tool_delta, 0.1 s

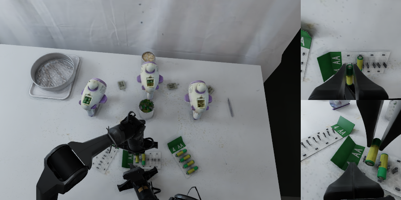R -53 991 200, -36 54 76, 90 -1 44, 0. L -32 955 253, 4 99 -13, 100 -4 -1, 12. Camera 1003, 2 89 46, 100 -2 0

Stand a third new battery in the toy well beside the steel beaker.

R493502500500498498500 L533499451482531512488
